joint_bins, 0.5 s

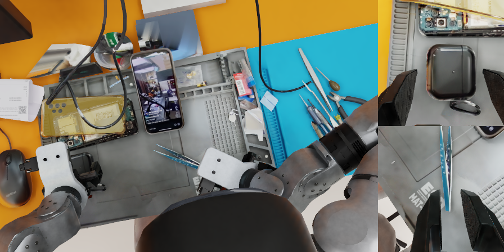R joints -67 -57 109 -55 80 13 -58, 128 -26 52, 36 48 -80, 81 -59 1, 19. L joints 22 77 0 -43 -101 31 46, 184 216 37, 49 2 -87, 5 -100 1, 66. Camera 104 18 698, 17 -4 -98, -21 -98 0

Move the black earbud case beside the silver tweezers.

128 128 128 128 128 128 128 60 124 124 120 133 136 128 125 202
